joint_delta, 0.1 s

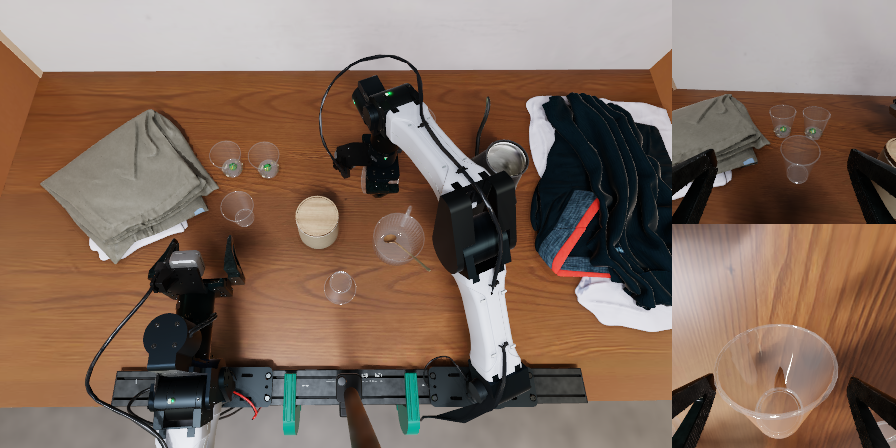R joints 23 141 124 -74 0 -69, 438 -66 42, -1 0 -100, 100 3 -1, 95. L joints 3 0 1 -7 0 -1, 240 261 172, 99 5 -11, 6 -100 1, 95. Camera 60 32 786, 33 -1 -94, 0 -100 0

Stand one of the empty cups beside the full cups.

R501506487509498487501
